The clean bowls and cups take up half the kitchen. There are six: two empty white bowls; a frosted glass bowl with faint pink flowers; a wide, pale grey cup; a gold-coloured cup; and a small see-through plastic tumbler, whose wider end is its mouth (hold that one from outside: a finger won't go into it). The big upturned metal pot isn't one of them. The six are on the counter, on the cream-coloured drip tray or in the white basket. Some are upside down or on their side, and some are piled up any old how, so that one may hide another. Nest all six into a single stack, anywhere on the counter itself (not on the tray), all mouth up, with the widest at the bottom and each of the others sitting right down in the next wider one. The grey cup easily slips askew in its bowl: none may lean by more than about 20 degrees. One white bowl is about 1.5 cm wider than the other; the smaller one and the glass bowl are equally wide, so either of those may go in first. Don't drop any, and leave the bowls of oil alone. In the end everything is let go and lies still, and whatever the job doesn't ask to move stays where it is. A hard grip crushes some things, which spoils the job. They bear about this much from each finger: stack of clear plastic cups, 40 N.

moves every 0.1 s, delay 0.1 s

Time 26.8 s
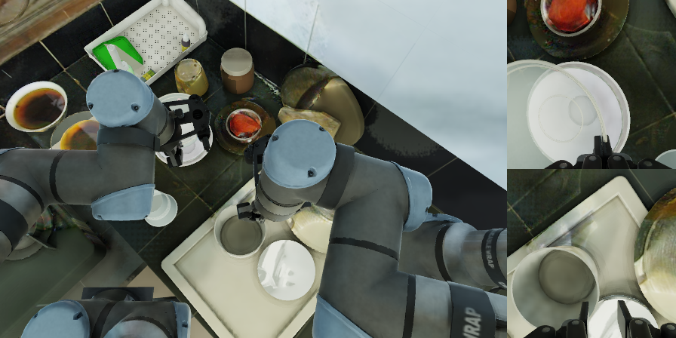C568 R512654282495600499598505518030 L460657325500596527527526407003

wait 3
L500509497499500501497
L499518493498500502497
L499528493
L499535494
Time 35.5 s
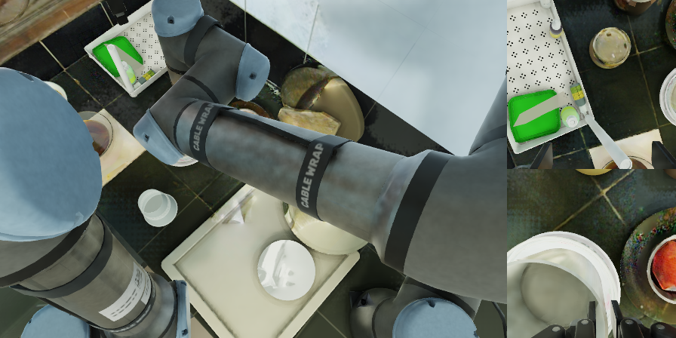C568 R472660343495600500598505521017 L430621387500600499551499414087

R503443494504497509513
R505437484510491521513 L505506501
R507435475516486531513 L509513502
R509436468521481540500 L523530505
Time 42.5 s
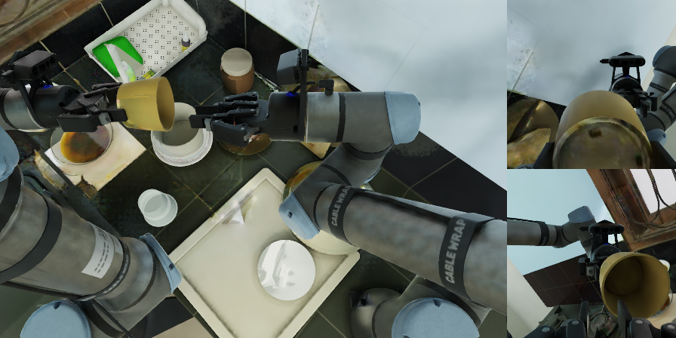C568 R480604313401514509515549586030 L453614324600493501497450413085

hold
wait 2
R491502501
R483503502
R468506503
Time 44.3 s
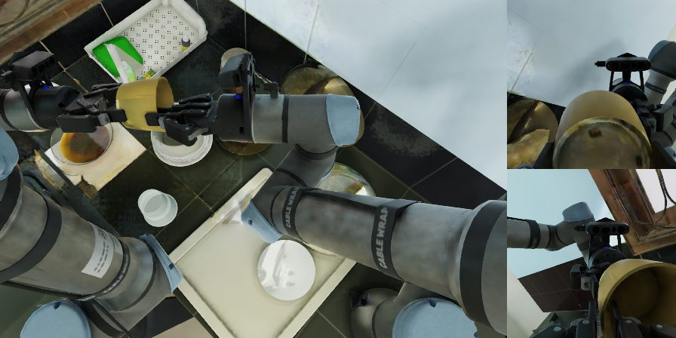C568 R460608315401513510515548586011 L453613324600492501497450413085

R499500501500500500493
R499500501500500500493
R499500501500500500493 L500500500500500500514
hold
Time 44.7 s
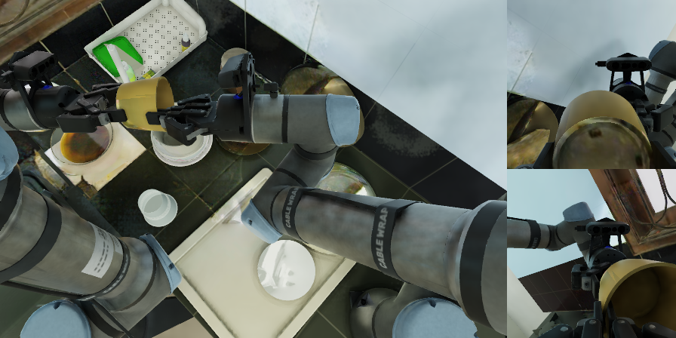C568 R460608315401513510515548586007 L453613324600492501497450413085

L490501499
L481502499
L463506497501501501500
L447510496502501503500
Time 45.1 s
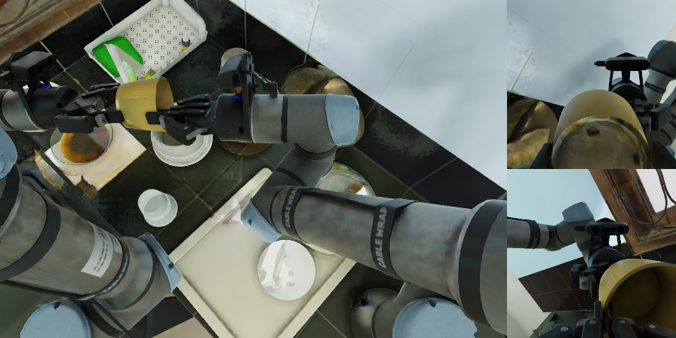C568 R460608315401513510515548586007 L452614324600492501497450413088

R500502501501498496493 L451522487507505512500
R500504502502496492493 L460533478511509520500
R500509505505491482493 L472548466517514531500
R501513508508487473493 L481559457522517540500
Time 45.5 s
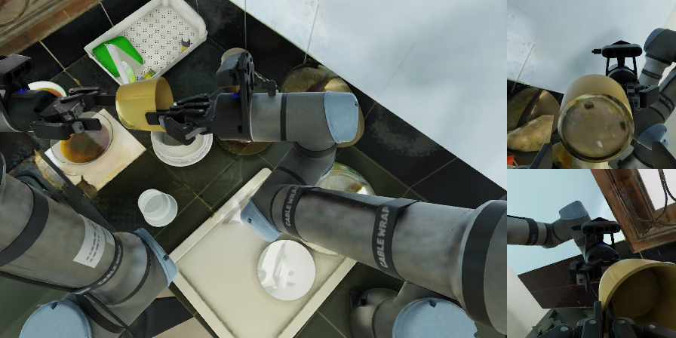C568 R460609315402516509516547587007 L441618321600500497497455411088

R501516510511483466493 L487568451525520546500
R502518511512481462493 L489572448527521549500
R503519511512479459493 L489574448528522551500
R504520511512478458493 L490574448528522552500
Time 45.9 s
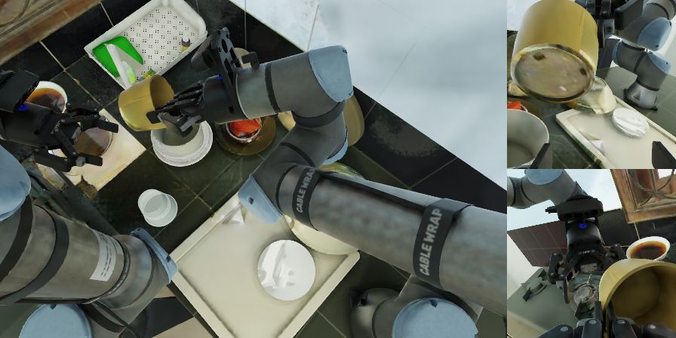C568 R459613318409541500516536592007 L438633310592537485495472404088

R505520511513477457493 L490570451526521549500
R505520511513477456494 L490565454525519546500
R505520510513476455494 L491556461521517539500
R505519511513476455494 L493547467518514533500
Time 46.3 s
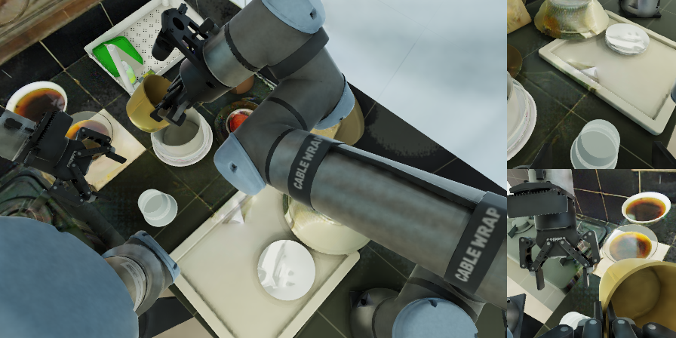C568 R459618321430571491510522597007 L436650297566574483485491401088

R505520511513476455494 L494536475514511525500
R505519512513477456494 L496526482510508519500
R505520512513477456494 L497517488506505512500
R505520513513478457494 L499510493504503507500
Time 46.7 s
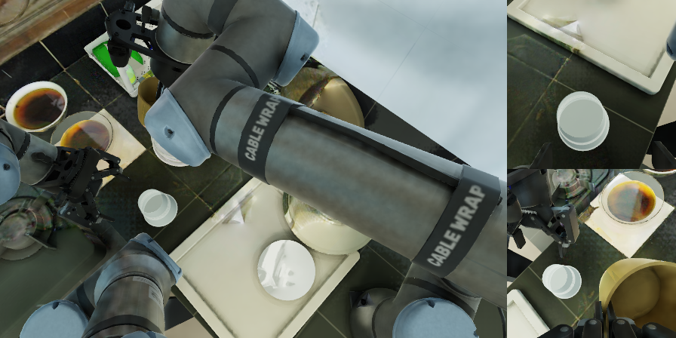C568 R460623324463592490497510599007 L434660291545589489477499403088

R504526511510481464494 L500506496502502503500
R503532509508485472494 L500503498
R502531506505490481494 L500502499
R501528504503494489494
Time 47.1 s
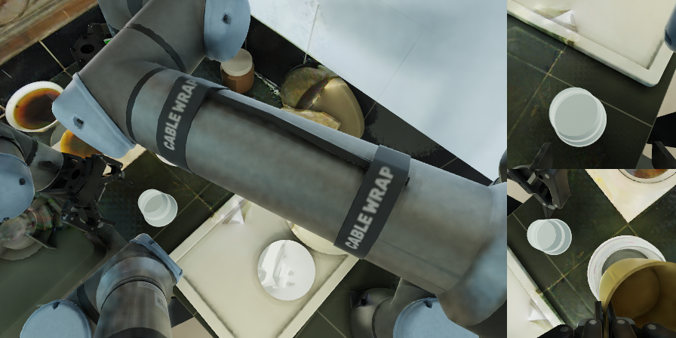C568 R461630327494600495483504598007 L434661290541591490475501403088

R500520502502497494494
R500512501501498497494
R500507500
R500504500
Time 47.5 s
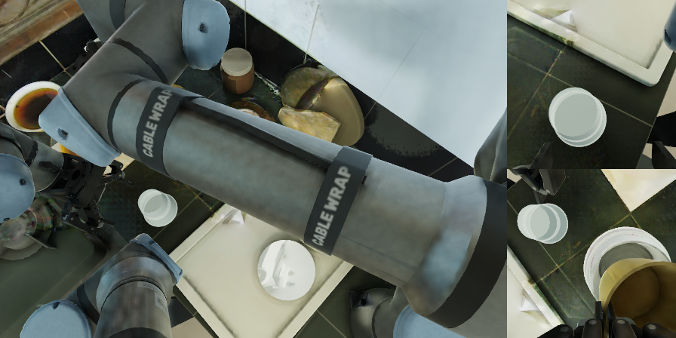C568 R461635328502600497479504598007 L434661289541591490474501403088

R500503499
R500502499
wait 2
R500511499
R499521498501500500494
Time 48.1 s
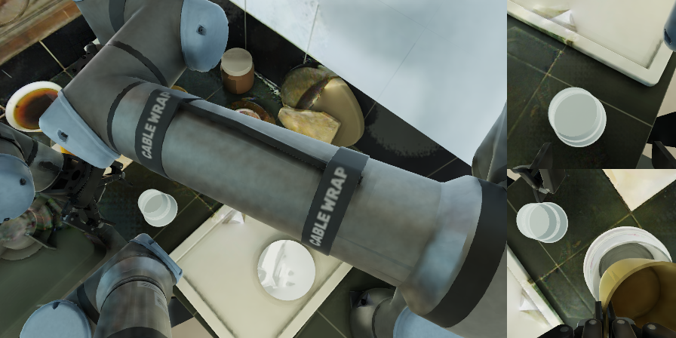C568 R461636328502600497479504598007 L434662289541591490474501403088

R499537499
R499550501
R500553502
R500551502
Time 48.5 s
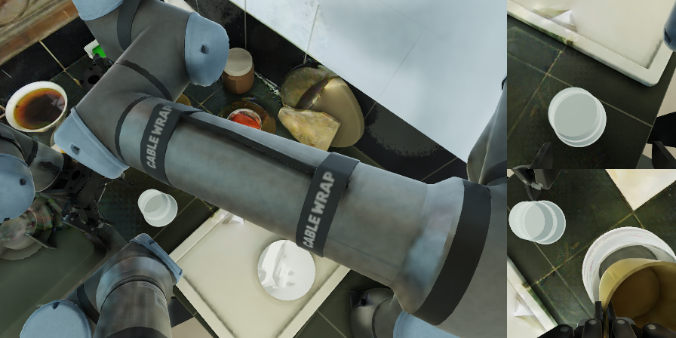C568 R461643328502600497479503598007 L434662289541591490474501403088

R500542502
R501534502
R501523502500500500514
R501514502500500500508
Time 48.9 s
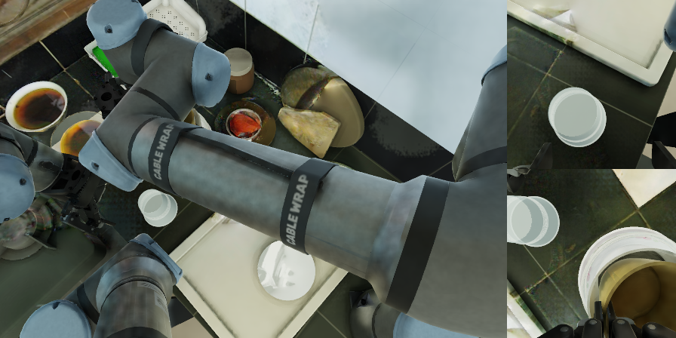C568 R460654328502600498479503598007 L434662289541591490474501403088

R501508502500500500508
R501504501500500500508
R501502501
hold
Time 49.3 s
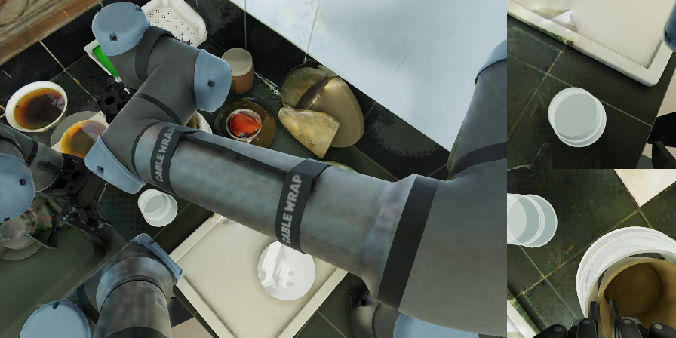C568 R460656328502600498479503598015 L434662289541591490474501403088

hold
hold
R501490501
R500480501
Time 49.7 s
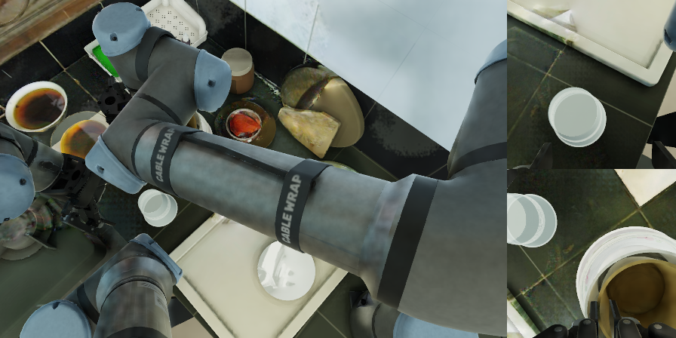C568 R460656328502600498479503598014 L434662289541591490474501403088

R502461497497504505500
R504443494495507510500
R511436484487515521540 L507505506
R517433476481521530540 L513510512499500501500
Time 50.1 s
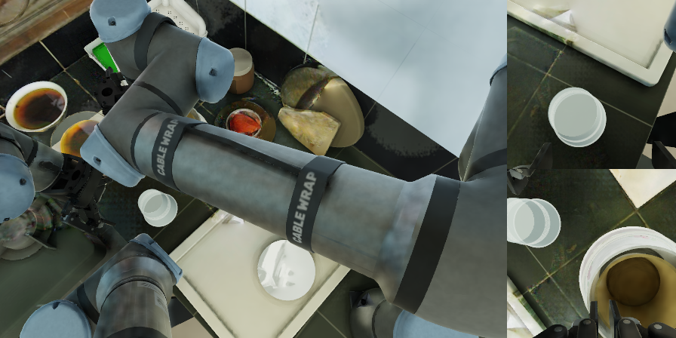C568 R461649328499600496481504598014 L434662289541591490474501403088

R522434469476526538540 L520517518
R525435465472529543540 L525523520
R526434462471530546540 L525527516
R528434461470531548540 L523529510
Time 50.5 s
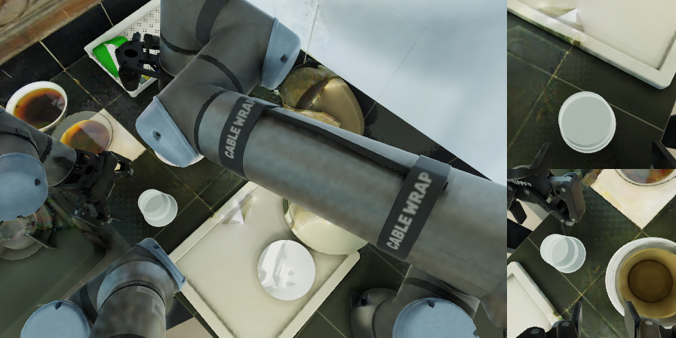C568 R465634321468593481498519598049 L438665293540591489474500403088

R528435463471530547533 L520531504
R528438464472529545533 L517531500
R526445468475525539520 L515529498
R524452471478521534506 L513526497
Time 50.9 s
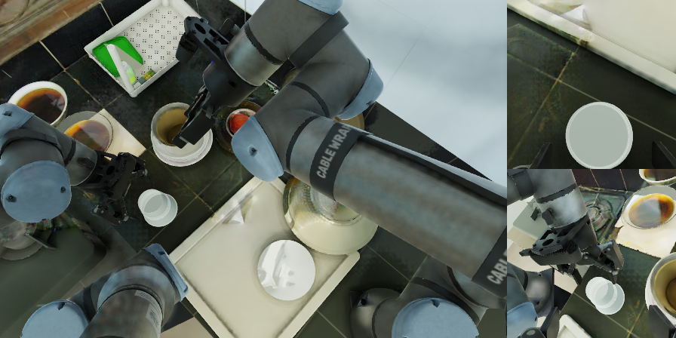C568 R471619313430567476511544589084 L442672295540591489474500403088

R519463477483515526500 L509519498
R515473483488511519500 L506512498
R510482488492507512500 L504507499
R507489493496504507500 L502504499
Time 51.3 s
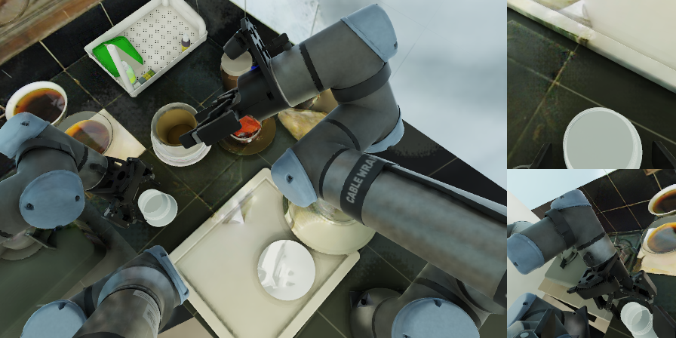C568 R475610307413545479511559580088 L445677294540591489474500403088

R504494496498502504500 L502502499499500500460
R502497498 L501502499499500500460
R501498499 L501501499499500500460
hold
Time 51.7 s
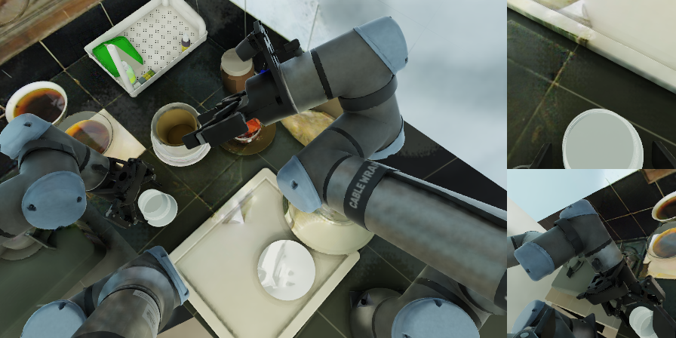C568 R477608306411540480510562578088 L445677294540591489474499403082

L500501500500500500460
L500501500500500500460
L500501500500500500460
L500492500500500500460
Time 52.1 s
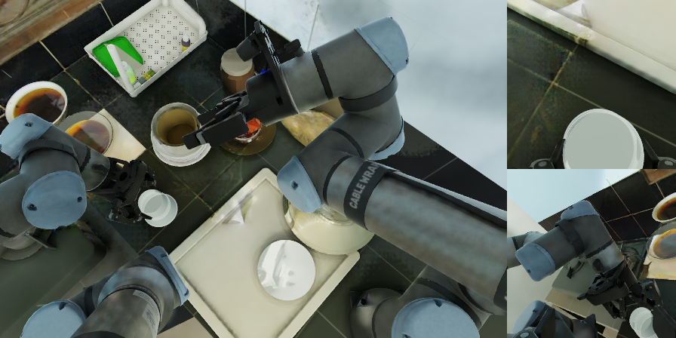C568 R477608306410540480510562578088 L445677294540591488474499403065

L500484500
L501461501500501497490
L502440502500502494490
L505425505499507481490
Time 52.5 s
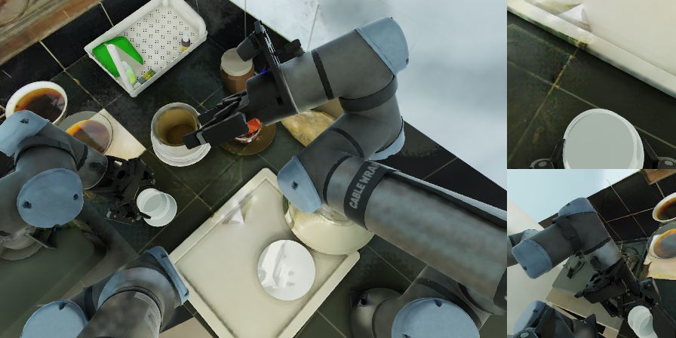C568 R477608306410540480510562578088 L445674294541591488474499403065

L508415508499512469490
L511411511499516459490
L513409513499518451490
L513408514499519448490
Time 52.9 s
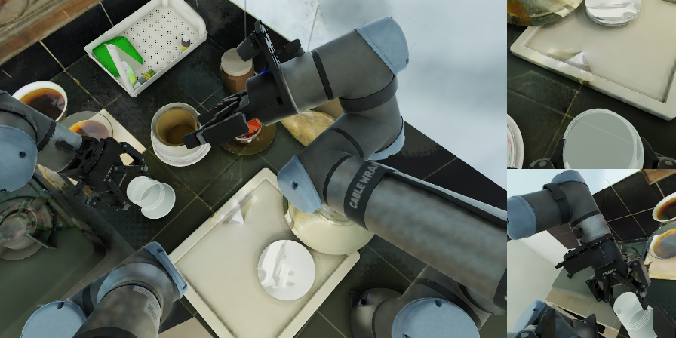C568 R477608306410540480510562578088 L447655295558580482466504406065

L512408515499520446490
L511411516498520445490
L511415516498520445490
L510428516498519447490
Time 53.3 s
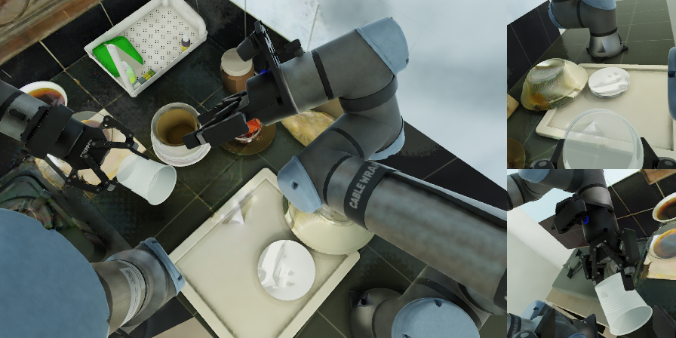C568 R477608306410540480510562578088 L451633298582548469455520413065

L509440516498518449490
L508455514498515456490
L506467513498513461490
L505478510498510470490
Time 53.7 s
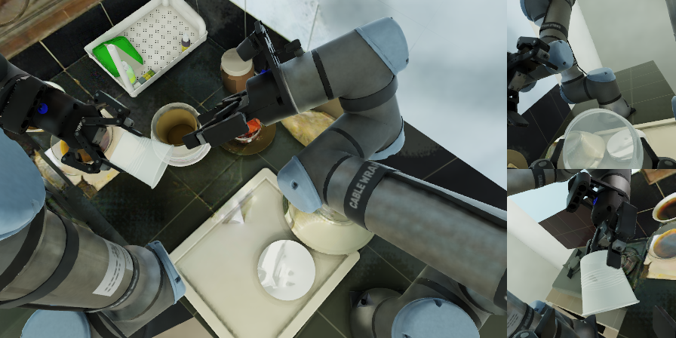C568 R477608306410540480510562578088 L453618301588510454454538420065

L503486507499508478490
L502492505499505486490
L501496503500503492490
L501498502500502495490
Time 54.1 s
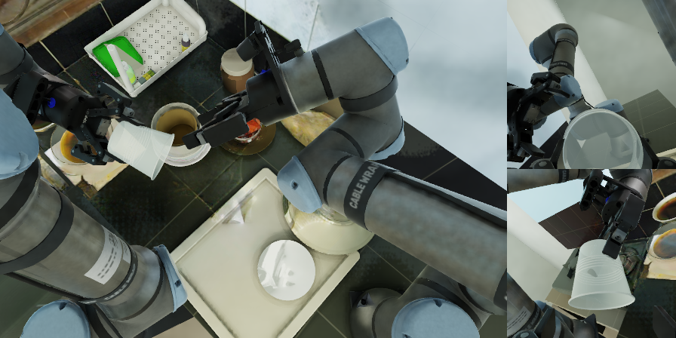C568 R477608306410540480510562578088 L454613303585492448457546422065

hold
hold
hold
hold
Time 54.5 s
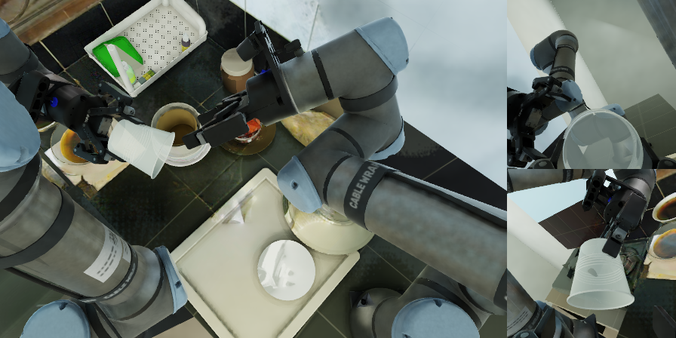C568 R477608306410540480510562578088 L454613304584489447457547423065

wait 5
R495503498
R490507497
R484511496
R479514495500500501500
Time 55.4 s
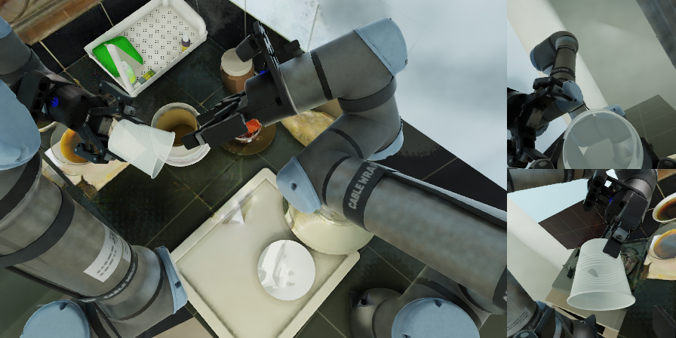C568 R476608306410540480510562578088 L454613304584489447458548423065

R476514494
R474514494
R474513494
R473513494
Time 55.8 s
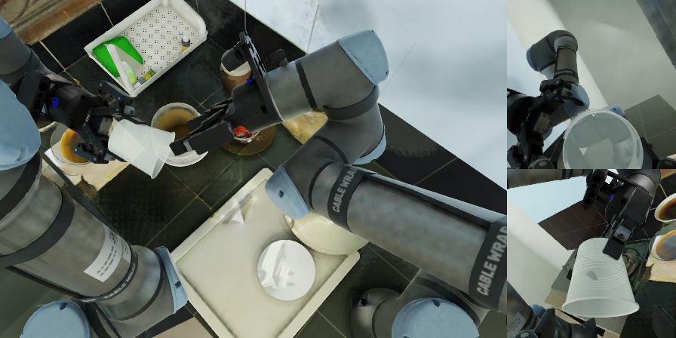C568 R471611305410539480510562578088 L454613304584489447457547423065

R473512494
R473512494
R476510494
R479509495
